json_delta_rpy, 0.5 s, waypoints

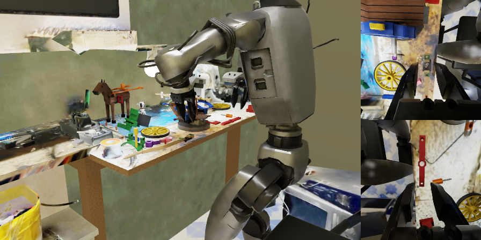R 157 -131 53, 0 26 -97, 100 -3 -1, 27. L 165 129 64, 0 -29 -96, -100 -4 1, 28. Camera -363 749 302, 64 -71 -29, -74 -67 0

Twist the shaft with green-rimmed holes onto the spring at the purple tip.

{"right": {"position": {"x": 0.1, "y": 0.1, "z": 0.0}, "rotation": {"roll": 0.0, "pitch": 0.0, "yaw": 0.1}, "grip": 0.34}, "left": {"position": {"x": -5.5, "y": 0.0, "z": -11.8}, "rotation": {"roll": 3.8, "pitch": -0.4, "yaw": 0.4}, "grip": 0.36}}
